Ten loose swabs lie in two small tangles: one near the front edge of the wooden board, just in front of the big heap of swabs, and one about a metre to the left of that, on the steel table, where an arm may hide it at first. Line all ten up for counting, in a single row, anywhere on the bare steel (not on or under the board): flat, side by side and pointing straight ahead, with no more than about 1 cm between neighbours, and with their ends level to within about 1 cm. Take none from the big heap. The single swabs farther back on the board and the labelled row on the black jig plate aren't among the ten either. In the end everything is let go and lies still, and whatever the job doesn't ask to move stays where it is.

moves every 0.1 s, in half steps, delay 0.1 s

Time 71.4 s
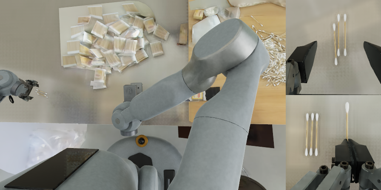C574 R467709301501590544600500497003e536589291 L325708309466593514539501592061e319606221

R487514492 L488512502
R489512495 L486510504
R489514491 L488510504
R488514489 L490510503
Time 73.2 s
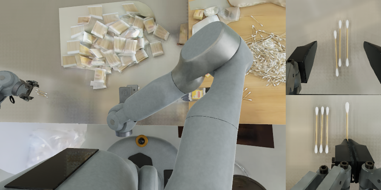C574 R463713300501590543600500497003e530592292 L321712310466593513538501592061e320607222

R479514511 L470512514500498500460
R479520511 L467520512500498500460
R485522508 L473522508500500500478
R492518503 L484518504500500500490
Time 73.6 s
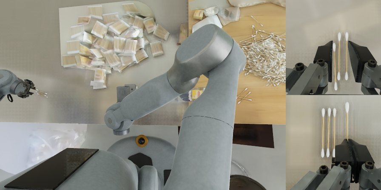C574 R460715301501590543600500497003e528594292 L316715312466593514538500593018e320608223

R494514503 L490518501
R496514503 L496518503
R496514501 L498518500
R498510500 L496512501
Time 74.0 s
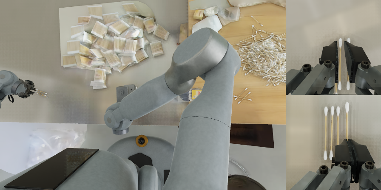C574 R459718302501590543600500497003e526596292 L314718313466593514537500593012e321610223

R498510500 L498512500
R498512500e488500504 L500514500
R498512500e486500504 L502516500
R502506502 L500510500
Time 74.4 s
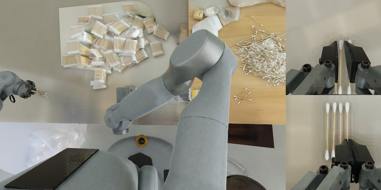C574 R458721301501590543600500497003e525597292 L314720313466593514537500593012e322611224

R503502506 L500504500
hold
hold
hold
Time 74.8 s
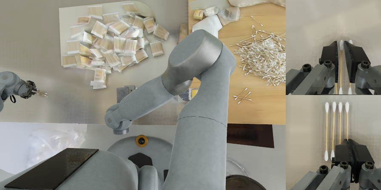C574 R458721301501590543600500497003e524597292 L314721313466593514537500593012e322612224

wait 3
R500498502500500500505 L500502500500500500493
R500498502500500500505 L500504500500500500493
hold
hold
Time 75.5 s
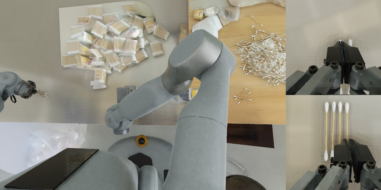C574 R458721301501590543600500497005e524597292 L314722313466593514537500593004e322612224

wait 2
R500482502 L500484498
R500466502 L500466500
R499454504 L500452500
R500450502 L502448502
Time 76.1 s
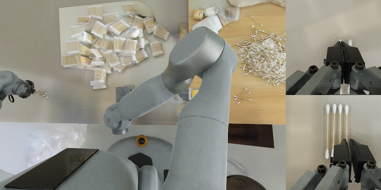C574 R458717301501590543600500497006e525595293 L314718313466593513537501593004e321610224

R500466502 L502468502
R500486502 L502488502
hold
hold
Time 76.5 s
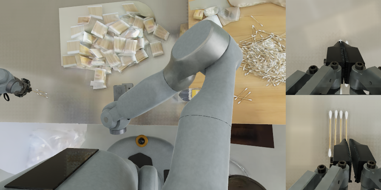C574 R458712301501590543600501497006e526591293 L314713313466593514538500593004e320607223

hold
hold
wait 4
R526486499500500500540 L525488491
R550472497500500500540 L550478481500502500500
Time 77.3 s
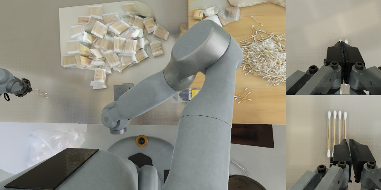C574 R459712301501590543600500497011e527590293 L315712312466593513537500593004e319607223

R564468495500500500540 L570478481500516498500
R563468492500500500526 L572480482500526498500
R565472491500500500515 L572482482500530500500
R565476491500498500507 L574484482500532500500
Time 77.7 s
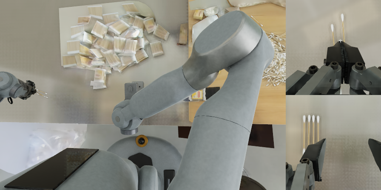C574 R471706301502590543600500496057e538583291 L326708309468593517547500588004e318603221

R567478491 L577488484500532500500
R569478491 L575488486500530500500
R570480493 L577490486500530498500
R569482491 L575490486500530498500
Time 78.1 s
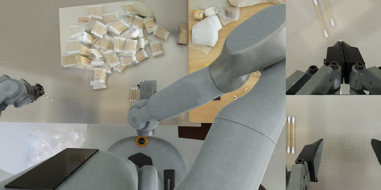C574 R485701300501590543600500497061e551575285 L341705306472593524565500576004e317600219

R569484491500492500500e574466448 L575492488500530500500
R569486491498484500500e579460439 L575494490500530500500
R573488490498478500500 L577496490500530498500
R574486494498474498500 L578494492500530498500
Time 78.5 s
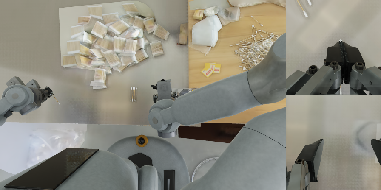C574 R499698298497590543600501505061e565567275 L355704303477593529579501561004e317601219

R578488492498472498500 L578494494500530498500
R576488494498470498500 L578494494500530500500
R580490491498472498500 L576496494500530500500
R580490497498472498500e547460411 L578498496500530498500
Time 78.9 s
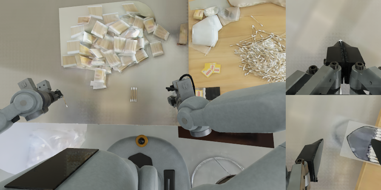C574 R510696297489591540597501525061e576557262 L368703302482593532589501546004e318604220

R582492497497472496500e541466414 L574498496502530498500
R583492499499474496500 L574498496502530500500
R581492499500472498500 L576500496500530500500e519542508
R582494497498472498500 L576502498500528498500e521544509
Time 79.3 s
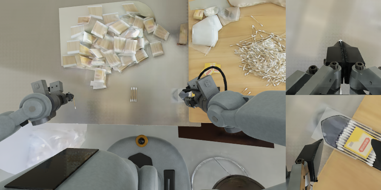C574 R526693295480592535588501548061e583548245 L385703301491593535597501523004e321611223

R586496497497472496500 L574504496500528498500
R586496497499472496500 L574506494500528500500
R587496498499472496500e498476484 L574504498502524500500
R587496498499472494500e498484488 L572504498500520500500
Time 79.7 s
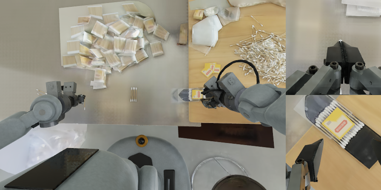C574 R540692293473592528575502566061e583541240 L399704300498593536600501503004e326619225

R585496501499472496500 L572506498500512500500
R583498499499470496500 L573508502e540542543
R587498498499470494500 L571512501e543540547
R584500497499470494500 L569512503
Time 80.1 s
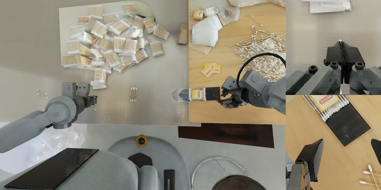C574 R555691293469593522559501580061e583539239 L414705299501593536600501496004e334629231

R584504493497470496500e506516499 L569514503
R583510489497470496500e510524499 L569516503
R554508497499484496500 L539510505e526514531
R546510496497486496500 L533512504e522506531
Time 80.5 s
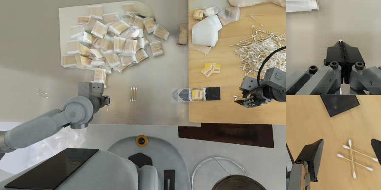C574 R570691292467593515542500591061e583541240 L428708299501593536600500496004e344637237

R541512490498480498500 L533512508
R551512491498482498500 L545514502
R531510492498490498500 L523508503
R523516493 L517508504
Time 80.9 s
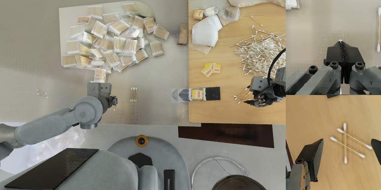C574 R577692292467594511531500595061e584544241 L435710299501593536600500496004e349640242

R515520492 L517508506e513500522
R517520490 L521508503e513498524
R513518492 L515506506
R511516492 L514506502
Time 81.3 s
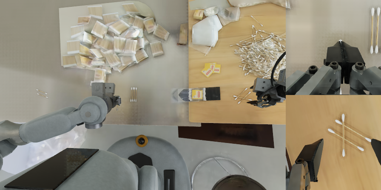C574 R580695292467594511531500595061e584547242 L438711299501593536600500496004e352641245

R509516491 L512506502
R509514491498496500500 L511506505
R509514491 L513506504
R509512493e505514495 L509504505e506496517
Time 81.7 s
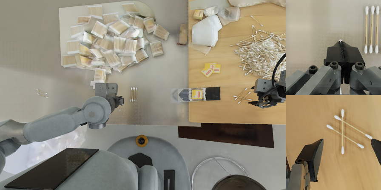C574 R582696292467594511530500595061e585549242 L441712299501593536600500496004e354642246

R505510491e505510493 L504502503e500492516
R501506492 L501500504
R501506492
R501506492
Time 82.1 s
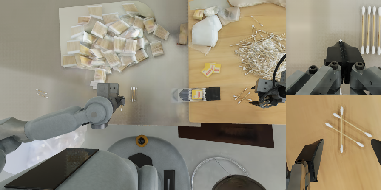C574 R582697292467594511529499596061e586550242 L442713299501593537600500496004e355641248

R501506492
R501504494
R501502496
hold
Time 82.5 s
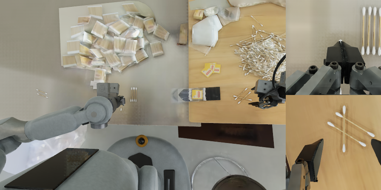C574 R582698291467594510529500596061e586550242 L442713299501593537600501496004e355641248

hold
R502514498500500500460 L511502521
R501526496500500500460 L524506541
R499530496500500500460 L527510551
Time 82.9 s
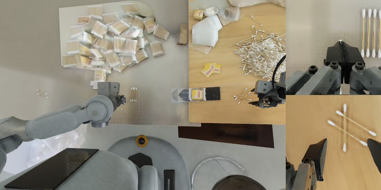C574 R583699290467594510529500596043e586551243 L443713302501593536600501496004e356642249

R500524500500500500479 L520514542
R500516502500500500490 L510512529
R501514504 L511514519
R499512504 L510514517
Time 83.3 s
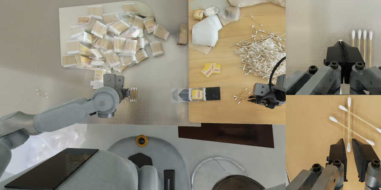C574 R583704289467594509529501596012e586555244 L447716309501593537600500496004e361642253

R499510504e503512496 L510514513e509494519
R499506504e505510493 L506510511e505490520
R499506504 L505510507
R500508500 L504512503
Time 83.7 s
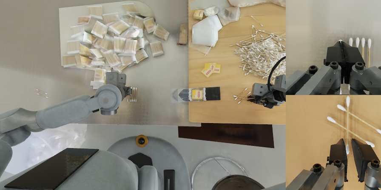C574 R583706290467594509529501596012e586557244 L448718311501593537600501496004e363642256

R500508500 L506514501
R500506502 L504514501
R499504504 L506510499
R499502504 L504504497
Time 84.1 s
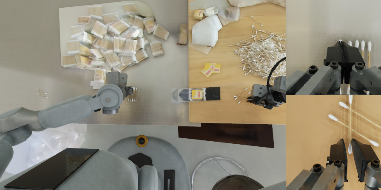C574 R583708289467594509529501596012e586558245 L449720312501593537600501496004e364642256

R497500504 L504502497e499494508
R497498504 L504502497e499494506
R497498504
R499498504
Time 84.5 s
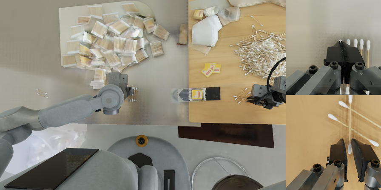C574 R583708290467594509529501596012e586558245 L449721312501593537600501496004e364641257

hold
hold
hold
R500500502502500500493 L500500498500500500505
R500500502502500500493 L500500498500500500505
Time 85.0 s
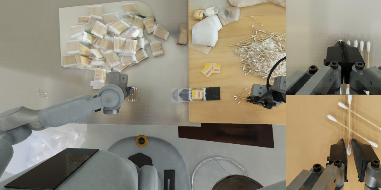C574 R583708290467594509529501596011e586558245 L449721312501593537600500496004e364641257

hold
hold
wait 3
R500498500
R500482500 L500484500
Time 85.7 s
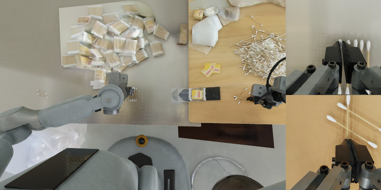C574 R583708290467594510529500596003e586558244 L449721312501593537600501496007e364641257

R500466502 L500468500
R500456502 L503454504
R500452502 L501446506
R500470500 L501466506
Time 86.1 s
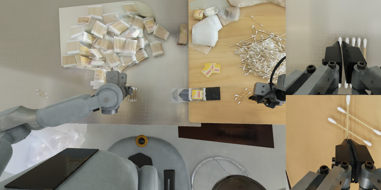C574 R583701290467594510529500596003e587554241 L449715311500593536600501496007e363641258

R498490502 L503486506
hold
hold
hold
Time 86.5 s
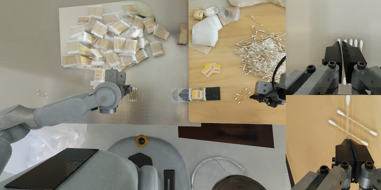C574 R583699290467594510529500596003e587551240 L449712312501593537600500496007e362640258

R474498501 L476488489500500500540
R448494503498502500500 L453478478500500500540
R428490506500514502500 L438476474500500500540
R429490510500526502500 L442478471500500498527
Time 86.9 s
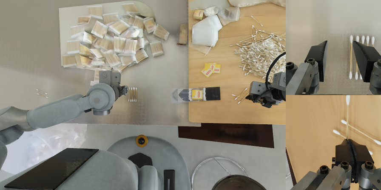C574 R577698290468594510532500595003e586550239 L443710309500593537600501497041e356637256

R426494502500530502500 L440480476500500498515
R426496502500530502500e508496471 L439480478500500498506e437456478
R423496500498528502500e510502470 L437484482e437450478
R422494504500530502500 L436484486
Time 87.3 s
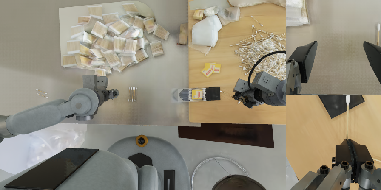C574 R564698291472594517552500586003e587547236 L429706305501593536600500497061e344630250

R423492510502530502500 L436486488
R422496506500528502500 L434486491
R424498506500528502500 L432490491500494500500
R422500502500528502500 L432492491500486500500
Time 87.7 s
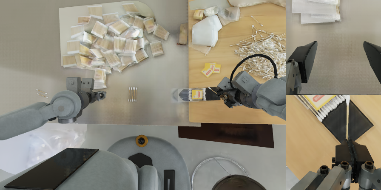C574 R551697294477594524569499572003e589550232 L415704303500593537600501498061e332621244

R422504492498530502500e514544484 L434494493500478498500
R423504494498528502500e511544494 L431494495500474500500
R421504498499528504500 L431494497500472500500
R423504498498528502500 L431496499500470500500
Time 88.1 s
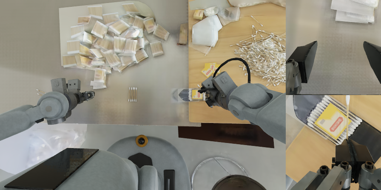C574 R537697295482594529584499555003e590556231 L401703302495593536599500513061e326614238

R425506496498528502500 L430496501500470500500
R421506496498528502500 L428498502500470500500
R425508496498528502500 L426500504500470500500
R423510496498526502500 L426500504500472500500
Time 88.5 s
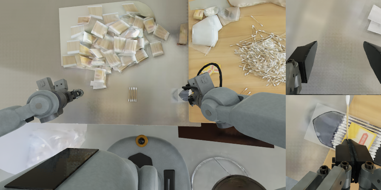C574 R524698296489594532594500534003e587561243 L387702302488593534594500534061e322608233

R425512496498528500500 L426500506500472500500
R425512496498528500500 L424502506500470502500
R423512496498526502500e455550573 L426502508500470502500
R425512496498528502500e451552569 L424504508500470500500
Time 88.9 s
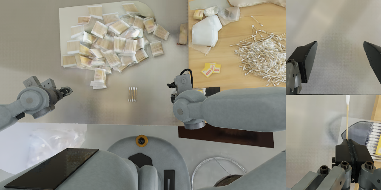C574 R511699297496594534599499513003e579567259 L373702303481593531585500552061e319603229

R425514498498524502500 L425504510500470500500
R425516500498518500500 L423504510500470502500
R432518501500510500500 L425504512500470502500
R430518501 L423506512500470500500
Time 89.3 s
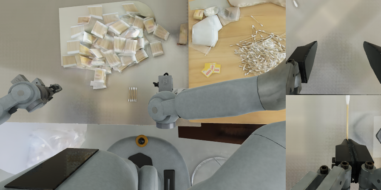C574 R497701298501594534600500497003e568575272 L358702305475593526572500569061e317599227

R433520499e431518556 L423508514500470500500
R431522499e425514556 L421508515500468502500
R434522503 L425508514500468502500
R438524502 L425508516500470502500
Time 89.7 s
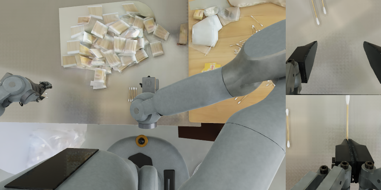C574 R484704298501594534600500496003e555580283 L344704307471594519556500583061e317598227

R462518499 L453506512500482502500
R466518499e449498527 L459508512500484500500
R466520499e441494530 L463510513502482500500
R460516505 L454508516502482502500
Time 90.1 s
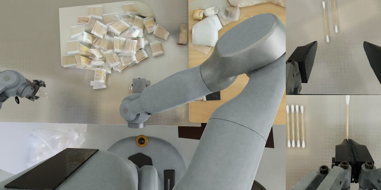C574 R475708298501594533600500496003e546583288 L334706309468594515544501590061e317598227

R481510509 L473506510500488500500
R482512502 L481512507
R481516494e465500513 L487516506
R479514495e464498515 L488516504
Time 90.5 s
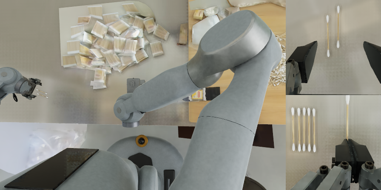C574 R470710299501594534600500496003e539583291 L329708311467593513537500593061e318600228

R486510500 L490514501
R489506508 L490514501
R486506502 L490514501
R486508498 L492514499
